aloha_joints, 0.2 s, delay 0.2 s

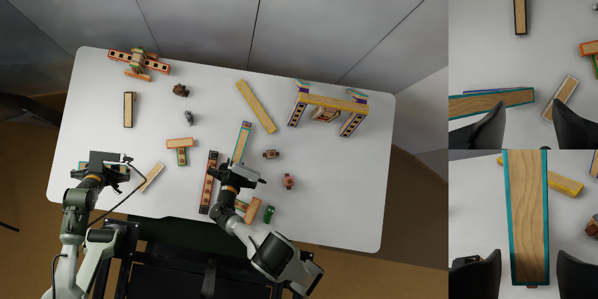R joints 63 118 -52 94 -47 -33, 306 -44 92, 76 -6 -65, -14 -99 -7, 45. L joints 6 55 -36 0 50 1, 217 331 209, 41 7 -91, 11 -99 -3, 46. Camera 210 -23 1295, 11 2 -99, 18 -98 0
[0.099, 0.958, -0.634, -0.005, 0.877, 0.021, 0.46, 1.102, 2.065, -0.904, 1.638, -0.824, -0.579, 0.45]

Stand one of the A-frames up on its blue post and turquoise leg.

[0.130, 0.920, -0.658, -0.007, 0.903, 0.008, 0.46, 1.111, 2.150, -0.922, 1.613, -0.846, -0.561, 0.47]
